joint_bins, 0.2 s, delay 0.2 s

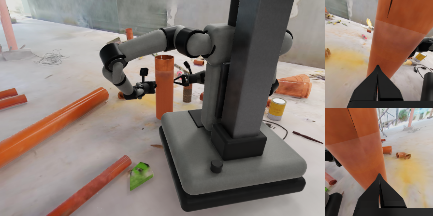R joints 1 23 -31 -109 19 18 -38, 445 101 239, 29 94 -19, 92 -33 -23, 0. L joints -1 85 -41 -114 64 -32 -23, 402 224 240, 70 -68 -20, -64 -73 24, 0. Camera -735 398 739, 86 -16 -49, -19 -98 -1

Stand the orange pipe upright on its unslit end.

129 127 128 131 127 125 127 0 128 126 128 130 126 129 129 0
